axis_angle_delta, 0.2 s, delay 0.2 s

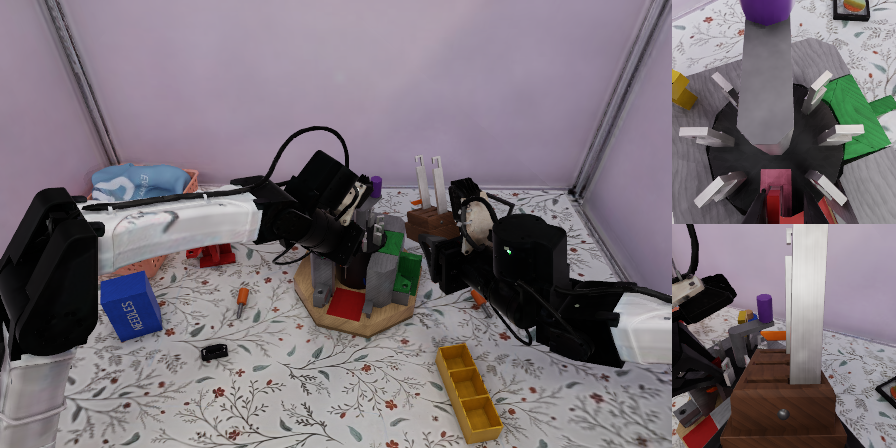R 326 -134 230, 89 39 -23, 40 -92 1, 52. L 391 1 152, 55 -40 -73, -59 -81 0, 24. Camera -171 12 679, 76 2 -65, 2 -100 0

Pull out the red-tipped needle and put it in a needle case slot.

right position: 0.0 0.0 0.0; gripper: 1.2
left position: 0.4 0.0 0.3; rotation: -0.66 -0.60 0.46 1.2; gripper: 2.4
